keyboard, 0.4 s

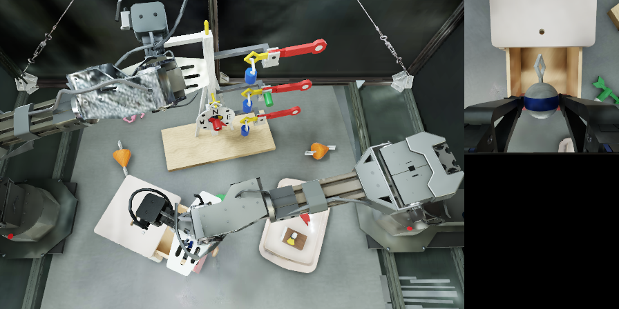R -72 680 114, -19 98 7, 40 2 92, 43. L -121 484 373, -15 74 65, -97 0 -22, 20. Camera 821, 1 91 42, 100 -1 0

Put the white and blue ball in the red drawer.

R> a3 f32 w4 x13 L> x10
